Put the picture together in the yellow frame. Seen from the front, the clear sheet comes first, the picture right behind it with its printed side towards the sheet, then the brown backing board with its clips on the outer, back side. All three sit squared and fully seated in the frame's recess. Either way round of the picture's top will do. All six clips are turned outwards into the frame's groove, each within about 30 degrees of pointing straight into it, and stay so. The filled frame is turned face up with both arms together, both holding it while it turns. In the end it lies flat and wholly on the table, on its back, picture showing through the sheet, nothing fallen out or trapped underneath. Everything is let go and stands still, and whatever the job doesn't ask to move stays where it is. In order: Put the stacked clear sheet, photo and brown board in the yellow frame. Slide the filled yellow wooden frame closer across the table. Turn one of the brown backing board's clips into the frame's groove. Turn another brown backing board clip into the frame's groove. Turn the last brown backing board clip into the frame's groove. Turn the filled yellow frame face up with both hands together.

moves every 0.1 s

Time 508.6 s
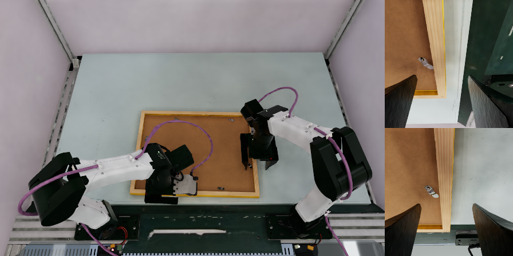C559 R551730346501600500600499498066 L465729324500600499496499400066

R502495503 L503498501
R502497501 L503498502
L504498502
L504498502
L504498502
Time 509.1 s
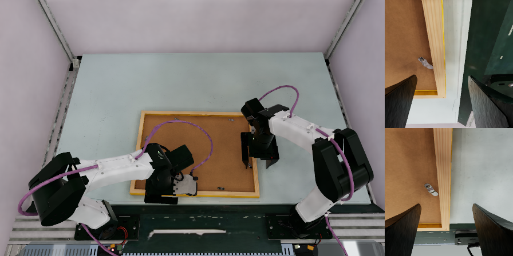C559 R552728346501600501600499498066 L465729324500600498496498400066

L503498502
L503498502
L503498501
L502499501
L502499501
L502499501
L502499501
L502499501
L502499501
L502499501
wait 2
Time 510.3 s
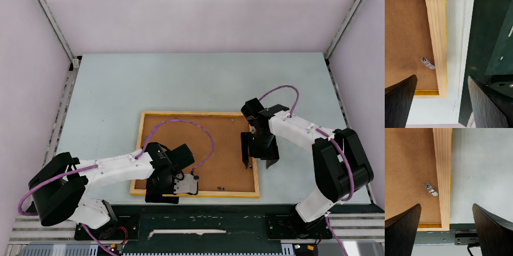C559 R552728346502600501600498498066 L466729324501600499496499400066

hold
hold
R499505500500500500505 L499504501
R499509500500501500505 L499508501
R499514500 L499514501
R500518499 L498518500
